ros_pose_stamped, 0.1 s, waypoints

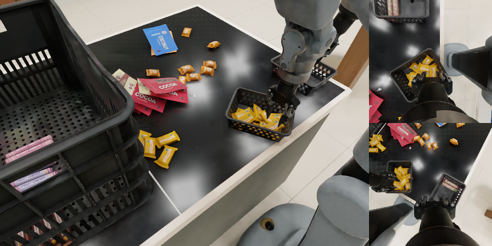R 344 -204 137, 18 11 -98, 50 -87 -1, 44. L 288 10 45, 0 -3 -100, -100 0 0, 42. Camera 51 535 626, 52 -39 -76, -60 -80 0
right_pose: {position: {x: 0.3441, y: -0.2044, z: 0.1367}, orientation: {x: -0.961, y: -0.257, z: -0.099, w: 0.029}}
right_gripper: {position: 0.0435}
left_pose: {position: {x: 0.2884, y: 0.0099, z: 0.0449}, orientation: {x: 0.706, y: -0.708, z: 0.009, w: 0.011}}
left_gripper: {position: 0.0420}

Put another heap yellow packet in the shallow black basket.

right_pose: {position: {x: 0.3443, y: -0.2045, z: 0.1368}, orientation: {x: -0.961, y: -0.256, z: -0.103, w: 0.027}}
right_gripper: {position: 0.0440}
left_pose: {position: {x: 0.3010, y: 0.0262, z: 0.0893}, orientation: {x: 0.705, y: -0.709, z: 0.012, w: 0.008}}
left_gripper: {position: 0.0458}
